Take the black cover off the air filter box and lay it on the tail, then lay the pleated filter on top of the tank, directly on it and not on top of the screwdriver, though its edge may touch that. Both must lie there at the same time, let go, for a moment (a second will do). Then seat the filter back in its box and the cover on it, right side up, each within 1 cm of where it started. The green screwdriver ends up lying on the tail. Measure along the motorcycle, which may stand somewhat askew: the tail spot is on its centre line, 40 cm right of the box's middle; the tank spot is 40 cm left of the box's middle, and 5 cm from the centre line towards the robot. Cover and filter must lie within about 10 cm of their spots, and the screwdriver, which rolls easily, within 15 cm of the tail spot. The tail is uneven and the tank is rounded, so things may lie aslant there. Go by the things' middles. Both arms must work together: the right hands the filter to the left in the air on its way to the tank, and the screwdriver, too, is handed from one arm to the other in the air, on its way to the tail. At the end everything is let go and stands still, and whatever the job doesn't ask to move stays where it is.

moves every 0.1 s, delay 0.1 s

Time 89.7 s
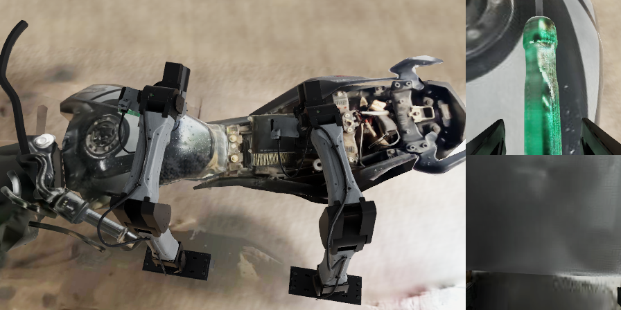C571 R534735345495597525501475597085 L423703350439574529526484595054

R491523496496495501490 L502506499499500496500
R492520497497496501490 L502505499499500497500
R492519497497496501490 L502504499500500497500
R492516496498497501490 L502504499500500497500
R493511496498497501490 L502504498499500497500
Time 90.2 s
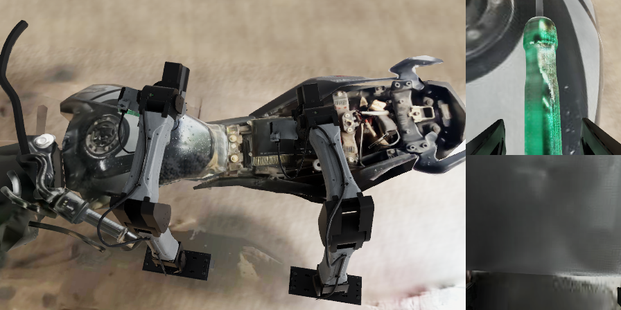C571 R534740345494597524498476597085 L423703350439574529526484595054

R493505496499498501490 L502504499500500497500
R493503497 L502504499500500497500
R493503497 L502504498499500497500
R493503497 L502504499499500497500
R493503497 L502504499500500497500
R493503497 L502504499500500497500
R493503497 L502504499499500497500
R494503497 L502504499499500497500
R496502498 L502504499500500497500
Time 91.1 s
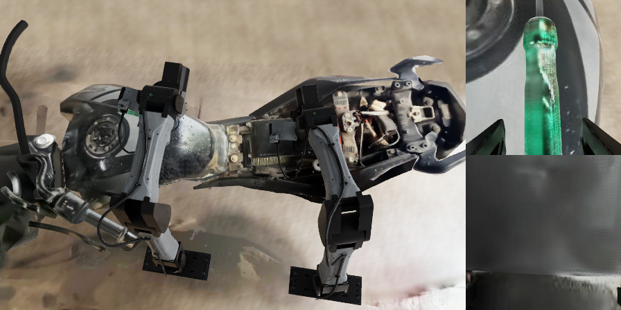C571 R533741345493597523497477597085 L423703350439574529526484595054

L503504499500500497500
L502504499499500497500
L503504499500500497500
L503504499500500497500
L502504499500500497500
L503504499500500497500
L503504499499500497500
L503504499499500497500
L503504499500500497500
L503504499500500497500
R501507502498499499490 L503504499500500497460
R501516504495499498490 L503504499500500497460
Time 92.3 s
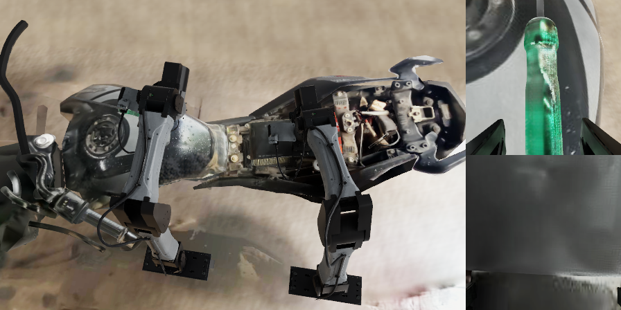C571 R532742344493597522497478597085 L423703350439574529526484595044

R501524504493499498490 L503504499500500497467
R501530504492499498490 L502504499500500497476
R501529503493500498490 L502504499500500497476
R501527503494500498490 L502504499500500497476
R501527503494500498490 L502504499
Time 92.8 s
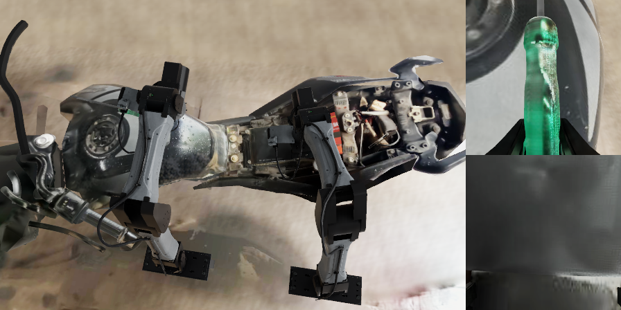C571 R532751344494599514495486599085 L423703350439574529526484595025

R501528503494500498490 L502504499
R501520504496500498490 L502504499
R501517504497500499490 L502504498
R500516504497500499490 L502504498
R500514504 L502504499
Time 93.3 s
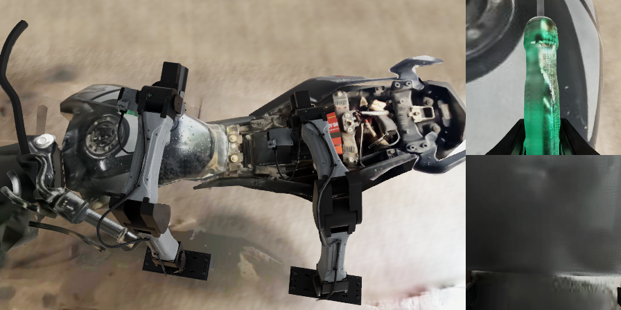C571 R532759343495600507495492600085 L423703350440575530525483595025

R501515504497500499490 L502504499
R501513505 L502504499
R501515505498500498490 L502504499
R502514504498501498490 L502504499
R502511504 L502504499
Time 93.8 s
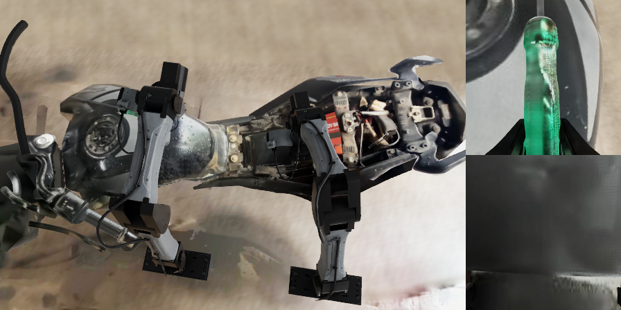C571 R532761343494600505495494600085 L423703350440575530525482595025

R503506505499501498490 L502504499
R503503505500501498490 L501503499
R503503505 L501503499
R503503505 L501503499
R503503505 L501503499
R503503505 L501503499
R503503505 L501503499
R503503505 L501503499
R503503505 L501503499
